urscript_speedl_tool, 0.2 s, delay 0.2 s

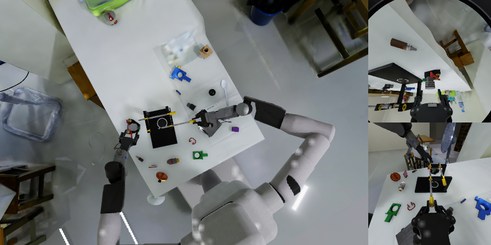R 46 1195 74, -85 49 -18, -21 0 98, 14. L -286 1232 11, 12 71 70, -99 0 17, 52. Camera 1318, -1 100 5, 100 1 0

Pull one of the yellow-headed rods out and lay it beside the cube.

speedl(in_tool([-0.014, 0.002, -0.023, 0.00, 0.00, 0.00]), a=5) # right
rq_move(255) # right
speedl(in_tool([0.000, 0.000, 0.000, 0.00, 0.00, 0.00]), a=5) # left
rq_move(63) # left
